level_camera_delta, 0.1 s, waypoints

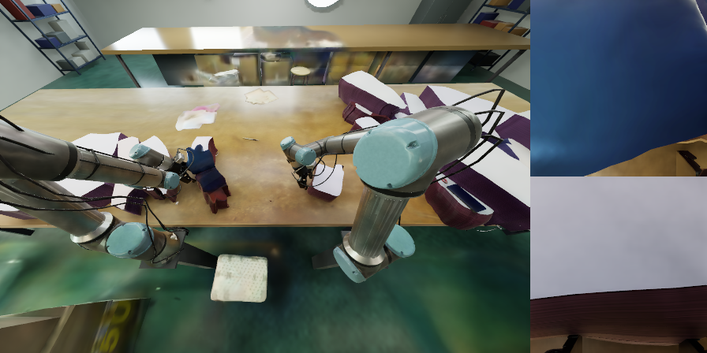R 257 758 470, 50 83 -26, -46 0 -89, 85. L -448 748 526, 40 90 18, 40 1 -91, 84. Camera 777, -1 82 57, 100 1 0

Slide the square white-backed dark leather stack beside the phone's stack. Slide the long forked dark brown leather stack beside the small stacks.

R536499491500500500499 L511505516501496497504
